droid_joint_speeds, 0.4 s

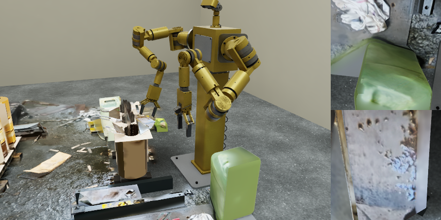R joints -8 83 -27 -98 56 70 -161, 358 -196 405, 35 6 -93, -92 -18 -35, 90. L joints 37 53 -62 -111 -70 135 -66, 359 476 558, -2 1 -100, 1 -100 -1, 91. Camera 896 1678 1161, -32 -88 -34, -94 34 0

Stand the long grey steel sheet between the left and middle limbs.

[0.05, 0.05, -0.11, 0.07, 0.06, -0.16, -0.04, 0.00, 0.00, 0.00, 0.00, 0.00, 0.00, 0.00, 0.00, 0.00]
